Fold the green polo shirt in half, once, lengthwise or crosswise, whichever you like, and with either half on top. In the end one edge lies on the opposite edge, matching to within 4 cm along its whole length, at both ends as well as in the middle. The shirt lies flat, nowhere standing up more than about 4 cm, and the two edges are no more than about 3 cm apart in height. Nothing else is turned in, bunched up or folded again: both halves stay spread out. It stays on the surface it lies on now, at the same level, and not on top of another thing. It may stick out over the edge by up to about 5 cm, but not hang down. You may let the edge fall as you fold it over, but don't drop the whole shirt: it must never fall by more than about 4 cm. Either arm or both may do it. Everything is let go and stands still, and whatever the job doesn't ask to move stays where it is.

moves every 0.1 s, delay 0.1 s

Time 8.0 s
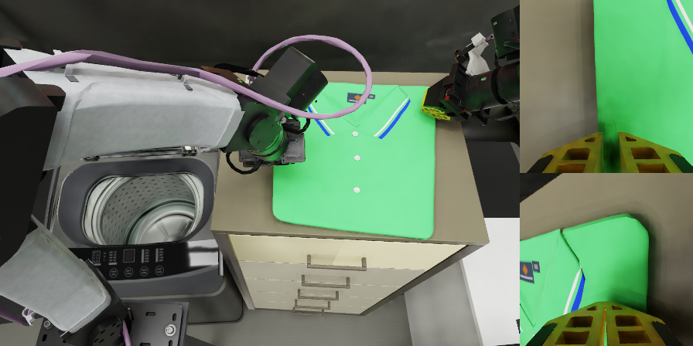C562 R570638359450579535579558481000 L503628333516590540599485494009

R502502501 L516448498508501503492
R502502500 L518449497508501503492
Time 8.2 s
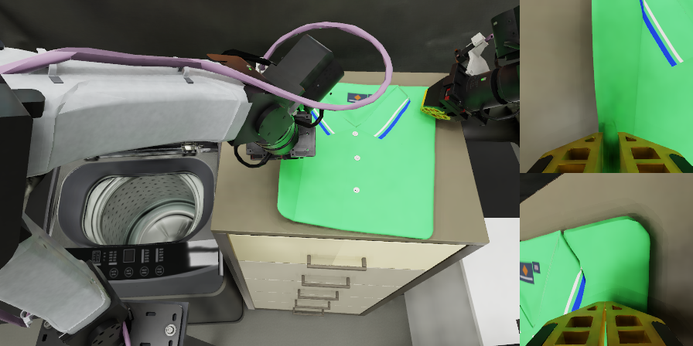C562 R570638359450579535579558482000 L508622332515589542599487491009

R502502500 L520450496508501503492
R502502499 L523452495509501503492
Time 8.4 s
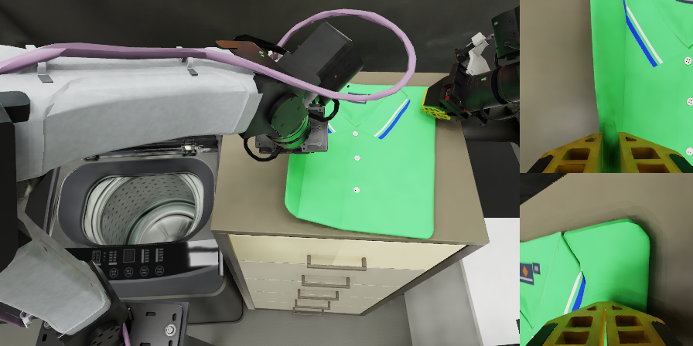C562 R570638360450579536579559482000 L511616331515589544599489488009

R501502499 L528458495508501504492
L529467494507501505492
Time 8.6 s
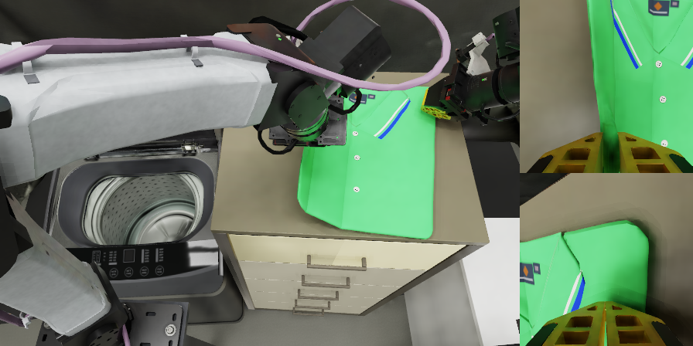C562 R570638360449578536579559483000 L517610330516587546598489485009

L530470495506501505492
L532475494506501505492
